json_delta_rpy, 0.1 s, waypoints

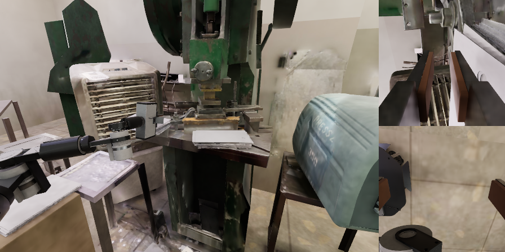R 296 -498 155, -1 -1 -100, 1 -100 1, 74. L 827 407 103, 98 1 -20, -20 2 -98, 12. Base. Head 19 20. Camera 116 14 358, 88 31 -35, 33 -94 0

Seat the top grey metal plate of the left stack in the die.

{"right": {"position": {"x": -0.6, "y": 0.2, "z": -1.0}}, "left": {"position": {"x": 11.7, "y": 57.1, "z": 0.0}, "grip": 0.15}, "base": {"forward": -0.1, "left": 0.2, "turn_left": 0.0}, "head": {"pan": -0.2, "tilt": -0.1}}
